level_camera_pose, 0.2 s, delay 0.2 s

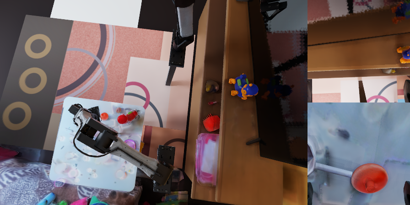R -354 1038 64, 1 100 0, -27 1 96, 97. L 408 499 433, 45 89 -9, -14 -3 -99, 98. Camera 1091, 0 99 17, 100 0 0
R412759266501600500473501596097 L602625358545589491486497401098

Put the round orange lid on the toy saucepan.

R414757270501600499464501593098
